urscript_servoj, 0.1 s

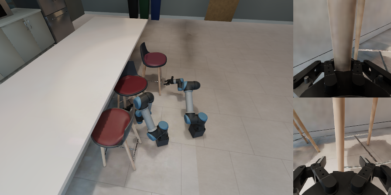R joints -192 -35 79 -172 -26 -44, 836 -67 271, 45 82 -35, 85 -51 -9, 84. L joints -155 -58 138 -241 -80 5, 424 647 311, 76 56 -33, 54 -83 -14, 15. Camera -834 661 1746, 68 -17 -71, -25 -97 0
servoj([-3.3520, -0.6045, 1.3744, -2.9986, -0.4593, -0.7627]) # right
rq_move(2) # right
servoj([-2.7020, -1.0062, 2.4155, -4.2107, -1.3948, 0.0843]) # left
rq_move(210) # left

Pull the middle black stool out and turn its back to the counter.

rq_move(1) # right
servoj([-2.7056, -1.0135, 2.4239, -4.2179, -1.3908, 0.0833]) # left
